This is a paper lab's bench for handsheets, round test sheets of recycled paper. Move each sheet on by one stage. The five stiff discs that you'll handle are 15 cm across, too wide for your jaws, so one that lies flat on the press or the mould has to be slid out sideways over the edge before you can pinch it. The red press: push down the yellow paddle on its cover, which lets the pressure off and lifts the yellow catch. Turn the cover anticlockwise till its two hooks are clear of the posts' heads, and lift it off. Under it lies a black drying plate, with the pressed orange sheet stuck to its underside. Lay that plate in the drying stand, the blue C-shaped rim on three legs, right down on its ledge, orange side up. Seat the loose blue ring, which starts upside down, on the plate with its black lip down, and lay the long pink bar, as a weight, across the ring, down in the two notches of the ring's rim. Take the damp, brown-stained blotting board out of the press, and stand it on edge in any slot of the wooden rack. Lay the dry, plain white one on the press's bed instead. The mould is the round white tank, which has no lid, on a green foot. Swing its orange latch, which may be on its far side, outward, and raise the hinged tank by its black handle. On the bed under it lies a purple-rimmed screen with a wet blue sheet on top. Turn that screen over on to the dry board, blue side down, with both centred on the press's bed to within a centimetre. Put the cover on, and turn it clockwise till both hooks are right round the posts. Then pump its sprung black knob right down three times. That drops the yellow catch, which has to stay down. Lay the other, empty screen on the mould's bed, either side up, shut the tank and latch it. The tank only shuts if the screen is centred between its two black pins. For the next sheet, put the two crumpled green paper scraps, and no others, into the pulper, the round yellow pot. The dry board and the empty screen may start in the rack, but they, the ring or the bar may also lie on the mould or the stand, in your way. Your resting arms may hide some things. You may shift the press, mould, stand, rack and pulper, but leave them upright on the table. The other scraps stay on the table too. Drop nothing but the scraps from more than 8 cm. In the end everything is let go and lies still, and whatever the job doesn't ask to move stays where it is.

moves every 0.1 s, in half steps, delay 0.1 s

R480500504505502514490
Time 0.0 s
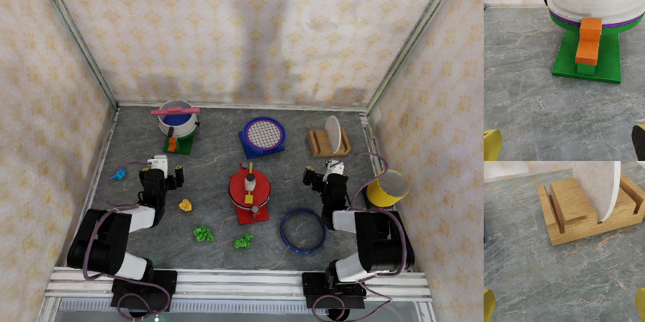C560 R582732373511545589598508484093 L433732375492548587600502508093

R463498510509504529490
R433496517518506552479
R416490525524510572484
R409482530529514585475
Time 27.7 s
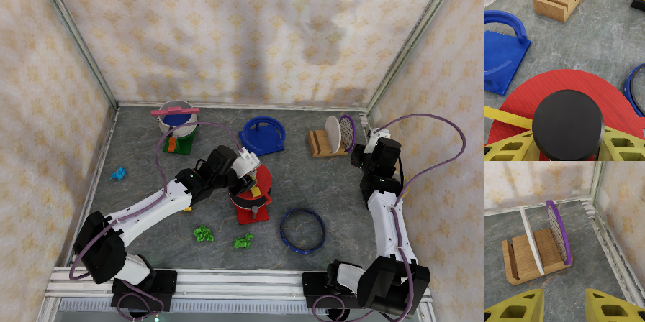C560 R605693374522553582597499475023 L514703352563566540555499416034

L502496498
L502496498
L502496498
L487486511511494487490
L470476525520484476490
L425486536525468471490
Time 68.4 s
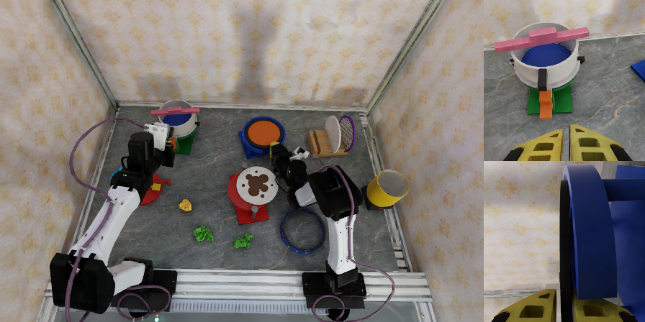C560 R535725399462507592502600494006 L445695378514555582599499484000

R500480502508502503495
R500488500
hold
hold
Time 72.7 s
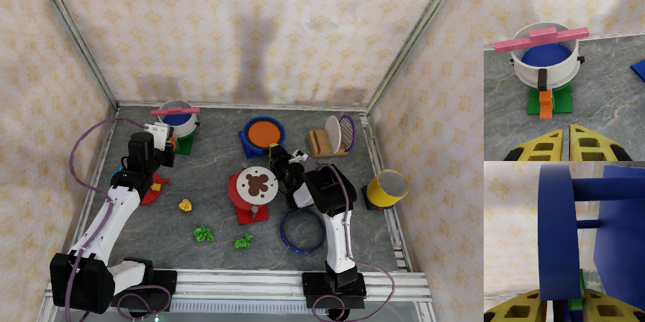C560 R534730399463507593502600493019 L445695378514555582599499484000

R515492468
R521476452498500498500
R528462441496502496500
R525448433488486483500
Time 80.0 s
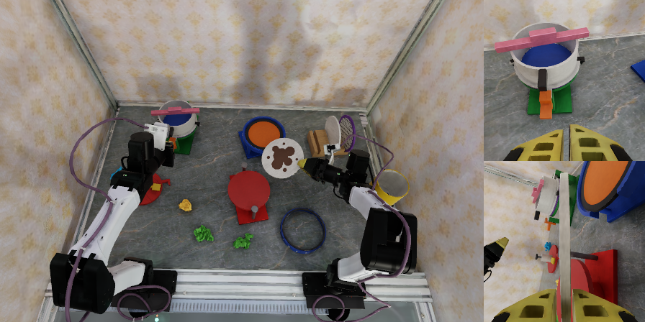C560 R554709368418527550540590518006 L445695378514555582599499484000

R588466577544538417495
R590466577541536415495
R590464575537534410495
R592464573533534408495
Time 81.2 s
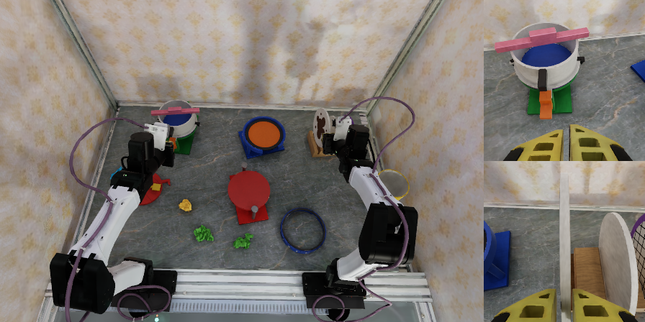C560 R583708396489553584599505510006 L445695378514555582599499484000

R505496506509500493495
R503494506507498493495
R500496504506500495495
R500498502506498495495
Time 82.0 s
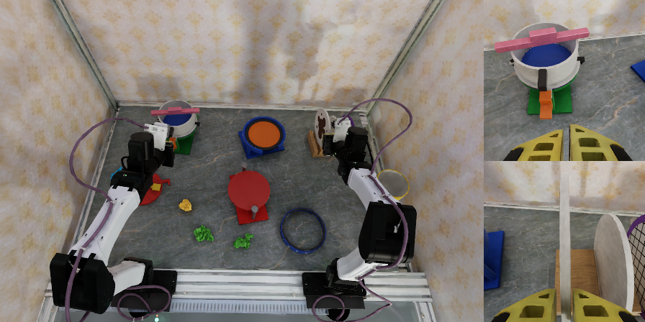C560 R584709397491551586599500510006 L445695378514555582599499484000

hold
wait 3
R500508500
R498516500498502500495
R498526500
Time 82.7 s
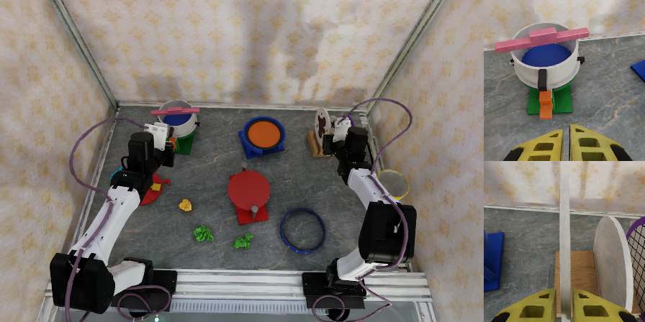C560 R584709397491550586599500510006 L445695378514555582599499484000

R498534502
R500534502
R500528504
R501512506
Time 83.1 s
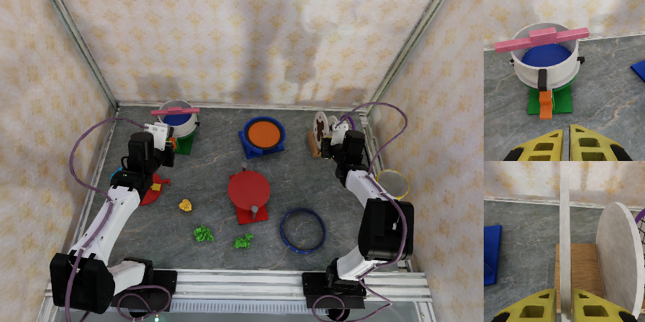C560 R583714397492551585600500510006 L445695378514555582599499484000

R500506504
R498502504
hold
R506504501
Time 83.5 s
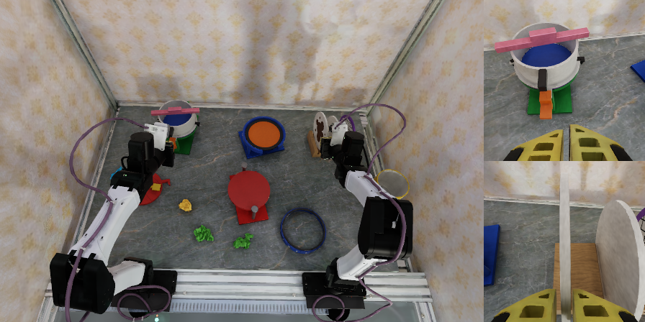C560 R583714397492551586600499510006 L445695378514555582599499484000

R512504503
R516504502
R518502502
R512506503
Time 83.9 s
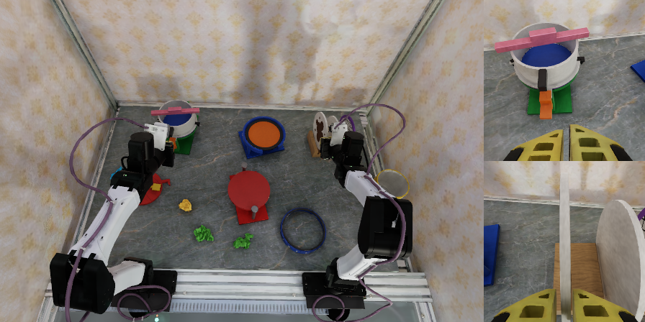C560 R583715397492551586600499510006 L445695378514555582599499484000

R504510502
R500522502
R498534500
R498538500
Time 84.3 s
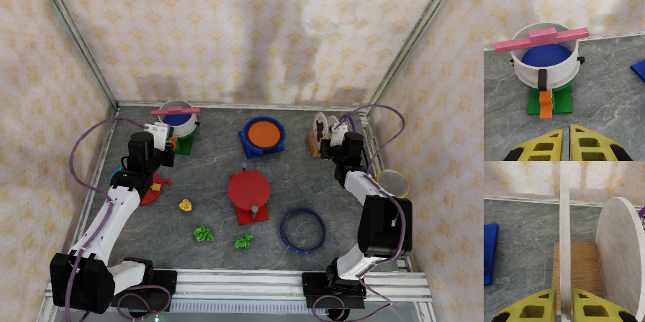C560 R584717397492551586600500510006 L445695378514555582599499484000

R498534502
R498516504
R501502506
hold
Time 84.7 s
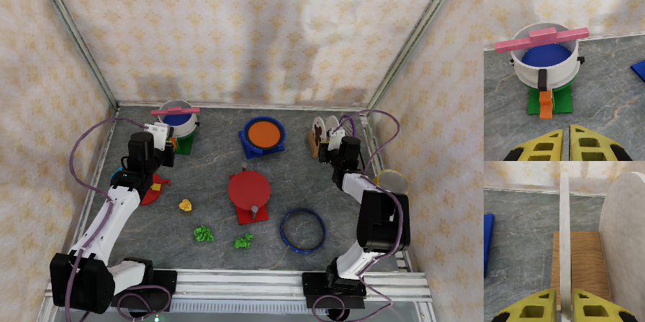C560 R583722397492551585600500510006 L445695378514555582599499484000

hold
hold
hold
hold
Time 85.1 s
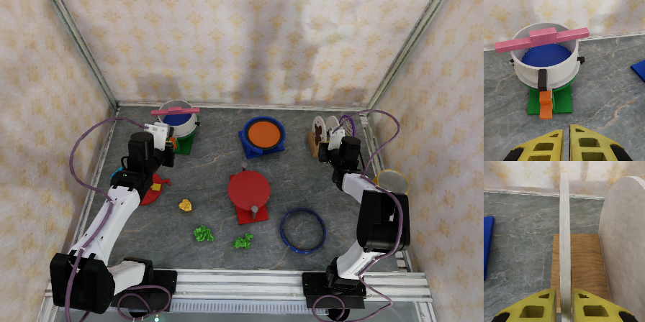C560 R583722397492550586600499510006 L445695378514555582599499484000

hold
hold
hold
hold
R500500500500500500519 L527506487496508500514
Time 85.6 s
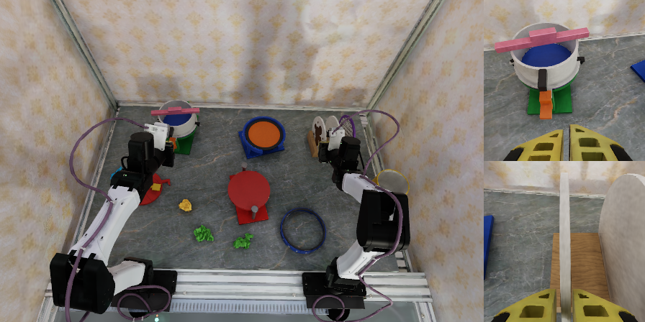C560 R583722397492551586600499510006 L445695378514555582599499484000

R500500500500500500519 L554512476490514501506
R503492490500500500515 L592522456482522502506
R506488477 L612532438474528503500
R507472455 L617538430470528505508
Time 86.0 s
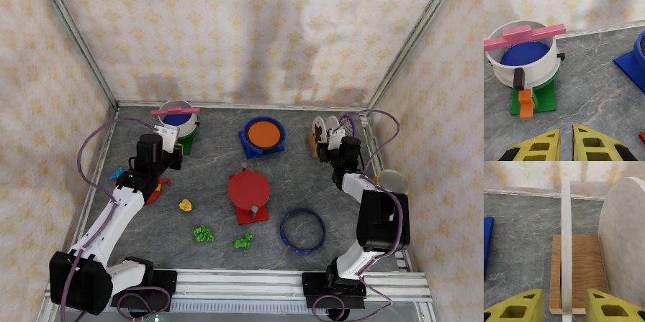C560 R584722397492550586600499510023 L455695375523557579596498474006

R507450435 L613546428467524507505
R502410425500504500500 L609552428465522512508
R502388425498508500500 L607554427463522514505
R500390424492514501500 L603554427466520518508
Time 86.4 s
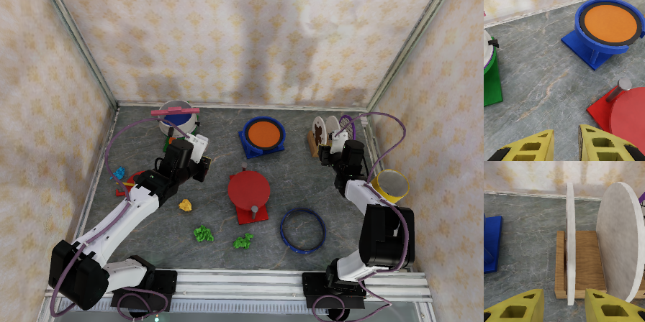C560 R583714390492548587600499509023 L478699364536567565589495456015

R498400422486520501500 L601552427468520519505
R497416434484522502500 L601552427468520523508
R498428442486520501500 L599550427470522525506
R505462455486516501500 L599550427473522527507
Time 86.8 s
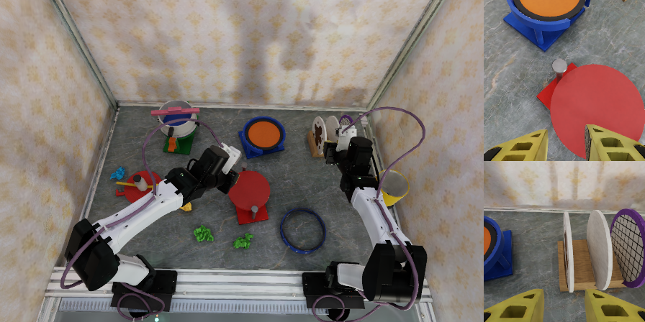C560 R582697382499548588600499502023 L500705354541577549581494442025

R510486465486512499500 L597552426473522527505
R509494475490508499500 L595554424475522531500
R506486481494504499500 L593554424475522533500
R503478486 L591554424477524535500
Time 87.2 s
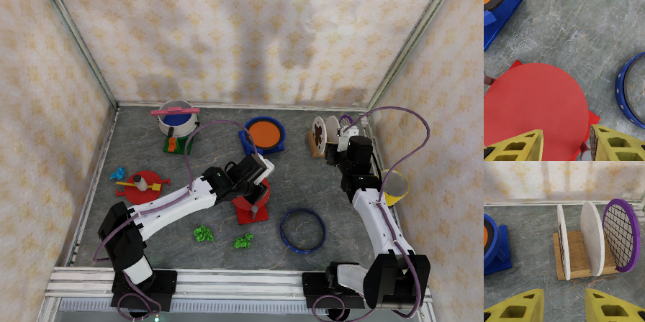C560 R583696379503553584600499497023 L522710344541584534571494430031

R501474488 L589556424480524536500
R501474490 L567554431482522536500
R499480492 L548552437482518536500
R500492496 L505544455485510532500
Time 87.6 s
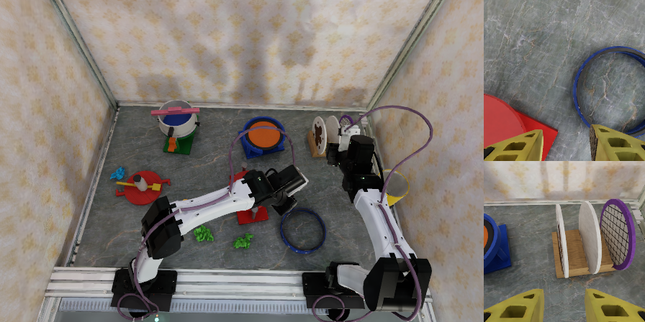C560 R583694377504554584600499496023 L543714335538590524560496420031

L479534470489504525500
L462530478490500523500
L466526481492500519500
L470522485492500517500
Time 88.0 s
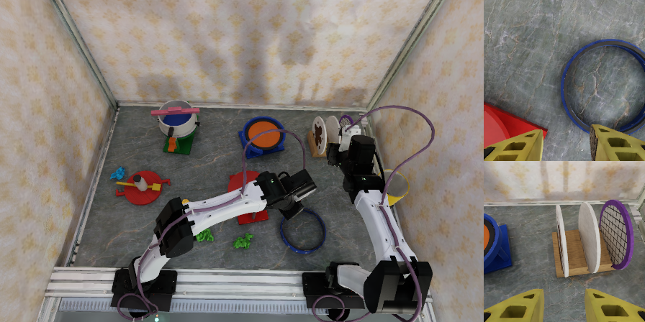C560 R583693377504554584600499496023 L545716332533592520558497419031

L472522485493500515500
L476520486493500513500
L485516490495500511500
L489514493497500506500
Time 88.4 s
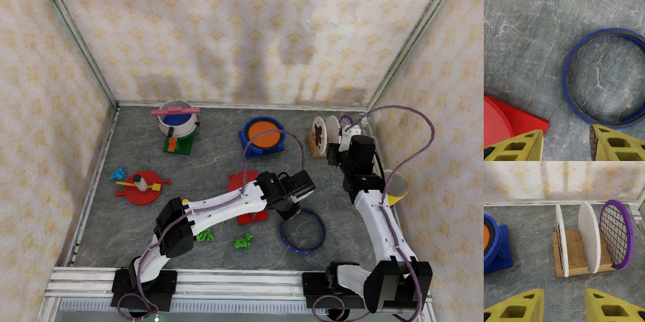C560 R583693377504554584600499496023 L543718331529594519558498419031

L495510494
L500504498
L500504498
hold
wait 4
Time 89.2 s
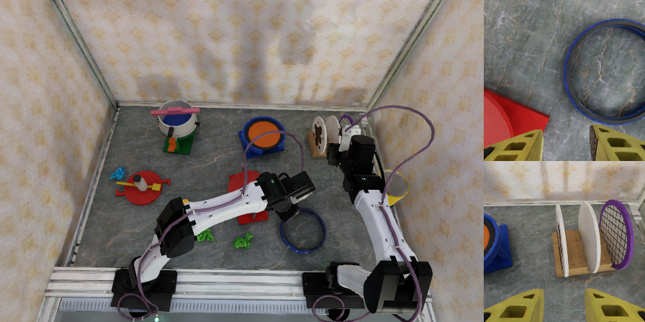C560 R583693377504554584600499496023 L542719330527595518559498419031

hold
L504496502
L504496502
L504496502
L504496502
L504496502
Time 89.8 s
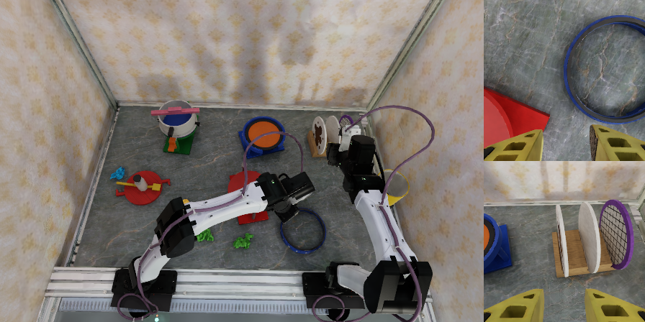C560 R583693377504554584600499496023 L541720330526595517559499419031

L502496500
L502496500
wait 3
L507518507
L513538513
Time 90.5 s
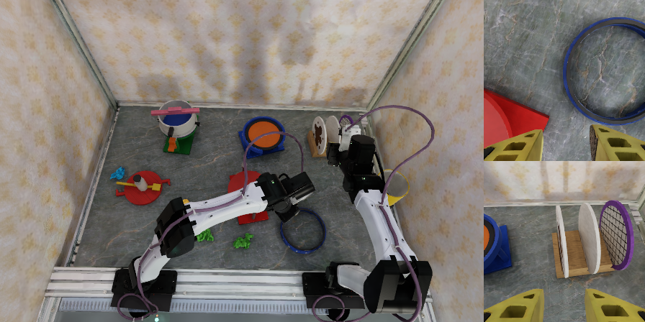C560 R583693377504554584600499496023 L542720330527595518559498419031

L524576520
L531610527
L533626531
L533624531
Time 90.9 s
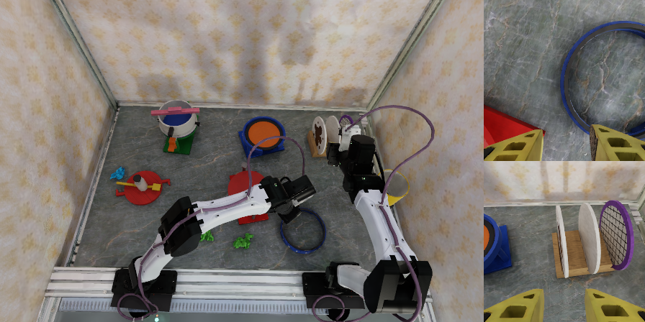C560 R583693377504554584600499496023 L545729331527595518559498419031

L531590527
L527564525
L519544524
L512538521
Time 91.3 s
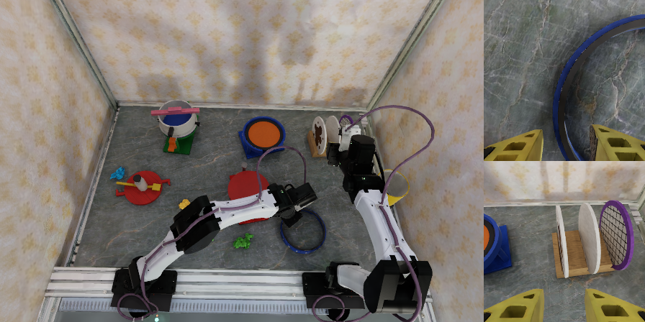C560 R583693377504554584600499496023 L549743333527595517559498419031

L504532518
L500526516
L495520515
L493518513
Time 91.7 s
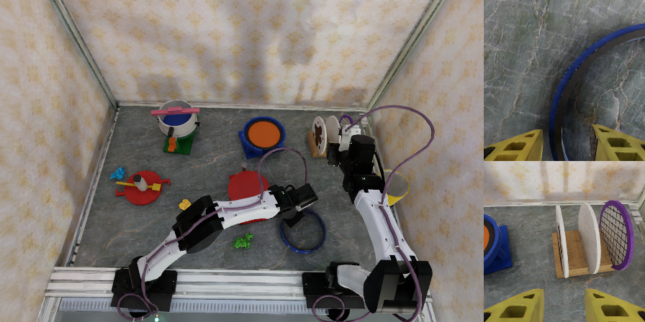C560 R583693377504554584600499496023 L551745334528594518559498419031

L493520513
L493520513
L493518511
L495512507
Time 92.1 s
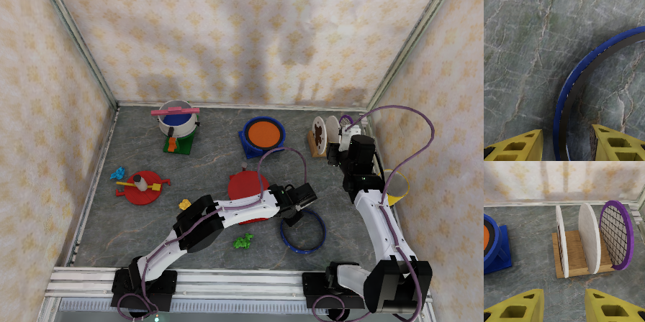C560 R583693377504554584600499496023 L551746335528594518559498419031

hold
L502496498
L502496498
L502496498
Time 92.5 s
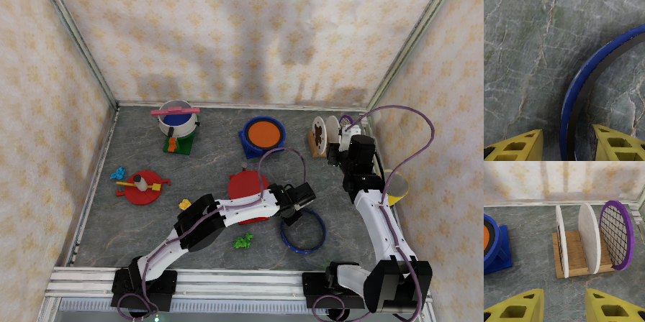C560 R583693377504554584600499496023 L550748336527595518558499419031

L502496498
L502496498
L502496498
L502496500
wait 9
R488496499495498515500 L502498500500498500469
R476494498489494527500 L502498500500498500469
R453488495475490551500 L502486500498498500488
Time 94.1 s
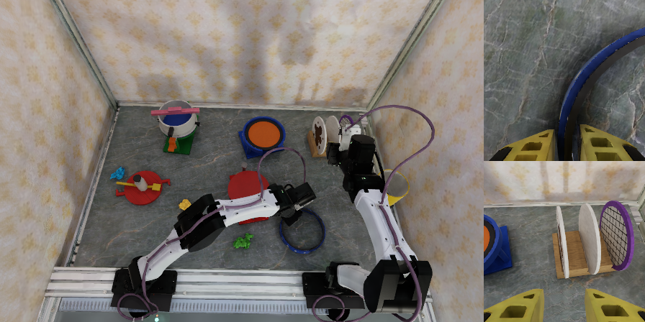C560 R583693378503554584600501496023 L550748336527595518558499419012

R434492489463488568500 L502474500498498500490
R425500480452488579500 L496440498500498500490
R418512470442488584500 L487414495500496500490
R414518463435490587505 L455394491497490494490
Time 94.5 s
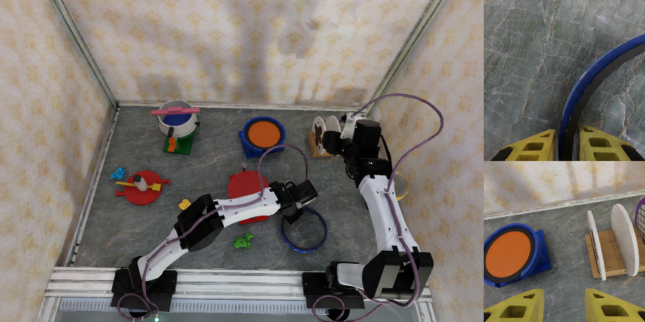C560 R575686381483559579596527500023 L551744336527595518558498419011

R413516459430494586505 L426370486497482486490
R413512457426496586505 L404350482498474476490
R415506455424498584500 L396342487497470468490
R415502455420498583500 L403350500494460458490
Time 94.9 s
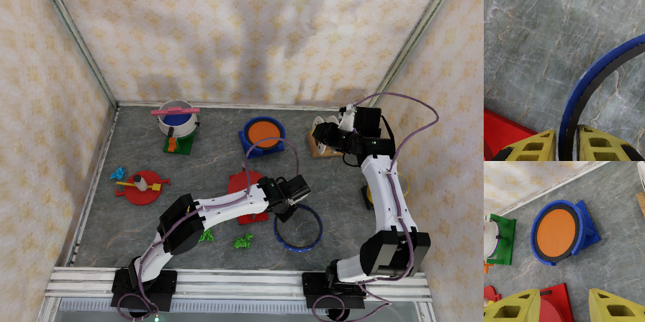C560 R564684381456566561579560492029 L540728334529594519563496423011

R415500453418500581500 L412364509491454451490
R415494453416500579500 L424376522488446441490
R414492451414500577500 L435378531487440433490
R417486452411502576500 L452378541488440423490
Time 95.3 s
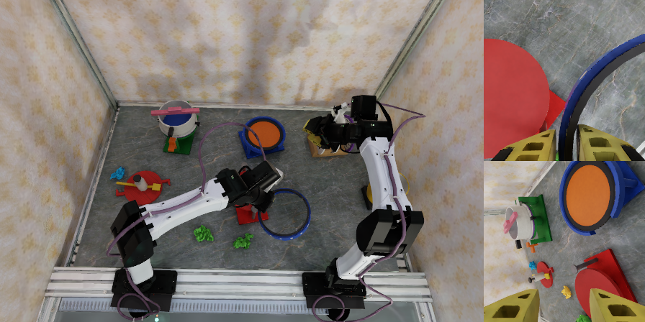C560 R555682381434562542555578470030 L524709335542587524577479440011

R415484453409502574500 L465380550487440417490
R423482454416500565500 L476386557487444413490
R435482456425500556500 L483390564489446411490
R456484460444498540500 L492392573488450407490
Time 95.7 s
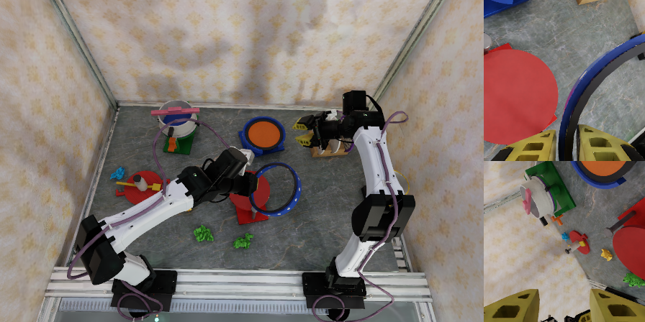C560 R545681380418551525531576443030 L514696344559573535580450468011

R470488465459498528500 L498392579492454402490
R481492470470498519500 L508394594495458398490
R483496472475498515500 L513396603497462396490
R485500473477496512500 L526410620501470397490
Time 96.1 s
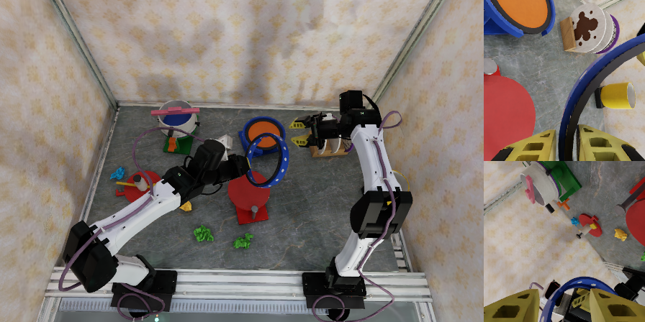C560 R542680378413546520523572434030 L511690357571552549562421494011

R485500473479496512500 L540432635506476403490
R488502477481496510500 L556476633508484419490
R492504483485498508500 L561500620509490433490
R497506488490498503500 L554488595515496446490
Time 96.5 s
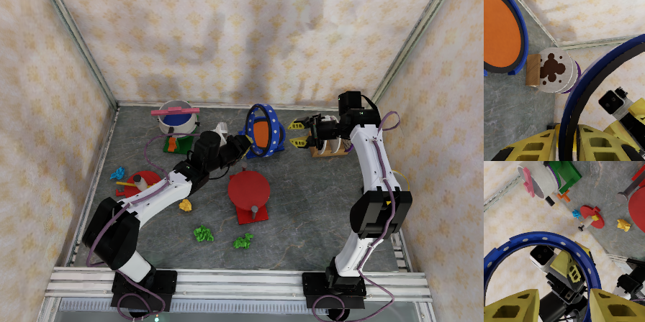C560 R541679376411543517520569431030 L516693378576528559530405507011

R499506494 L544460580519498452490
R500504498 L527416551526498459490
L515398529529500465490
L507406511525500473490
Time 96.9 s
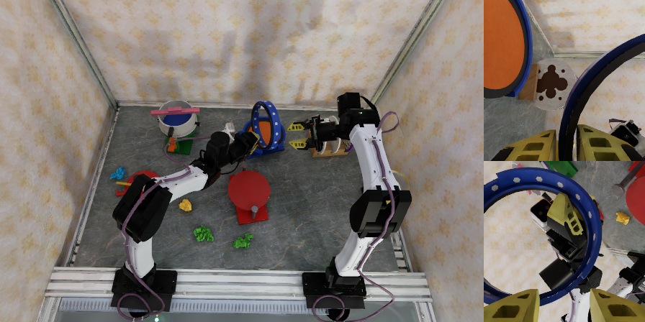C560 R540679375410542514520566428030 L522701389577520561517402510011

L505422508520502480490
L503436506518502484490
L503440506516502484490
L500446504515500486490
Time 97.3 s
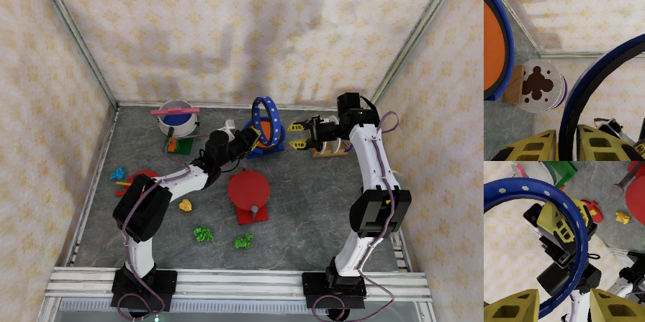C560 R540679375410542514520566428030 L523697390578513561512401506011

L500458504511500491490
L500472502509500493490
L500482500506500497490
L498490498
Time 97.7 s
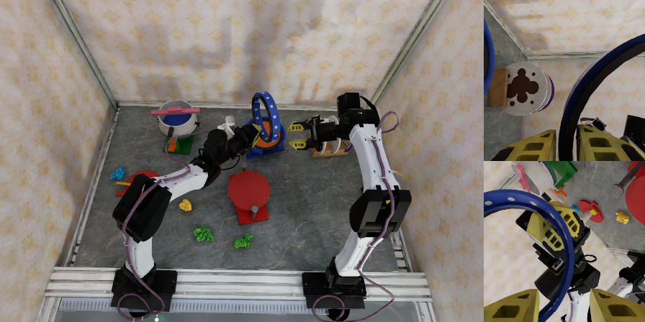C560 R540679375410542514520566428030 L523691390578506562507400501011

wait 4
R492510503
R480516504504500498500
R464528506508500497500
R452540507508502497500
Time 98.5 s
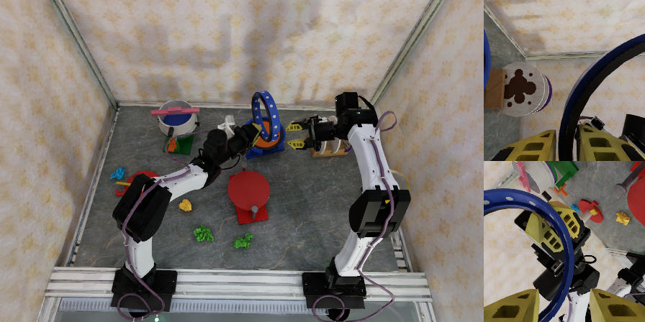C560 R538680375410542513521568429030 L523691391578505562507400500011

R453530509510504497500
R459508512514508499500
R471488515516508498500
R473486509512506499500 L504496496
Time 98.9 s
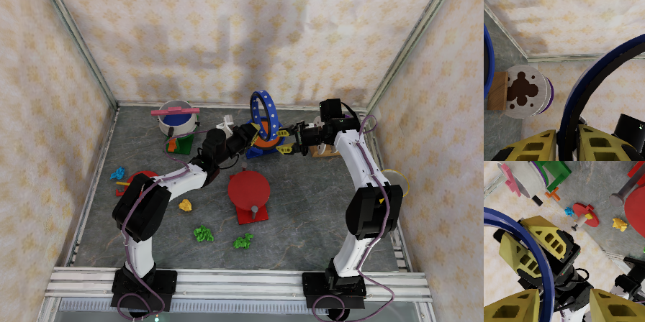C560 R531689377411543512522567429030 L522692392577507563508400501011

R478486502508504499500 L507494493
R483486496506504501500 L513496489
R498490496504506500500 L507498493
R508488499504508500500
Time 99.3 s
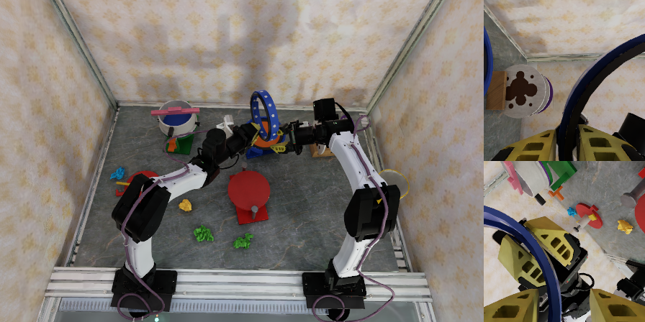C560 R526689377410542513523569431030 L522691391578506562507400501011

R508484499506506499500 L496502504
R508484497506506499500 L496502504
R508484497506504497500 L496502502
R506488499506504497500 L498502502
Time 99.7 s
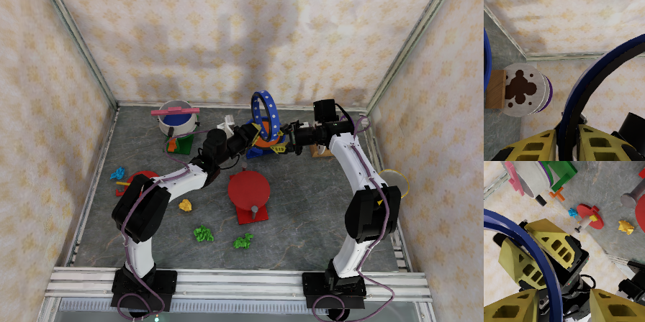C560 R527688377410542514522569431030 L523691391578506562507400500011

R504496502
hold
R500504500
hold
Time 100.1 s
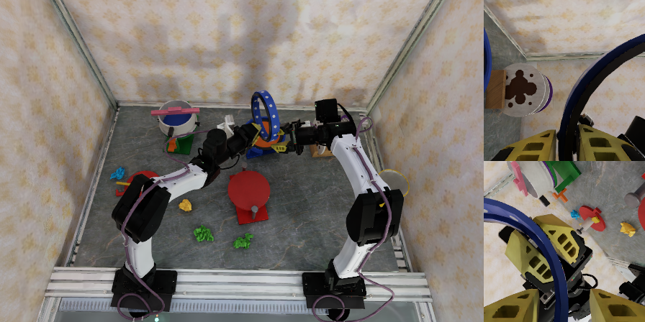C560 R527687377411543516521570432030 L523691391578506562508400500011

hold
hold
R500502500498500500470
R500502500498500500470
